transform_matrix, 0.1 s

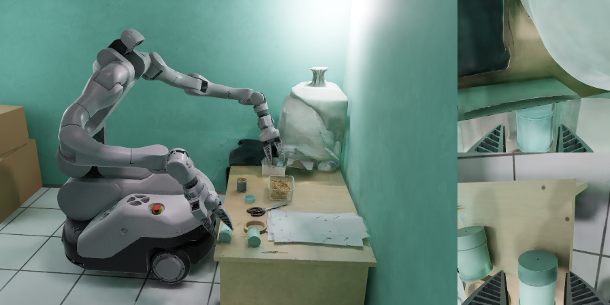R 418 -330 56, 41 26 -87, -91 2 -42, 62. L 627 382 62, 33 -27 -90, 93 -7 36, 54. Camera 584 -1770 887, -9 93 -34, 100 10 0
right matrix: 0.090 -0.905 0.415 0.418 -0.964 0.025 0.264 -0.330 -0.249 -0.424 -0.871 0.056; gripper: 0.062
left matrix: 0.163 0.928 0.335 0.627 0.961 -0.073 -0.265 0.382 -0.222 0.365 -0.904 0.062; gripper: 0.054

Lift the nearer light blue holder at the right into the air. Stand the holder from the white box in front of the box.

right matrix: 0.091 -0.903 0.420 0.424 -0.966 0.022 0.256 -0.330 -0.241 -0.429 -0.871 0.046
left matrix: 0.164 0.927 0.338 0.634 0.962 -0.074 -0.262 0.378 -0.218 0.368 -0.904 0.049
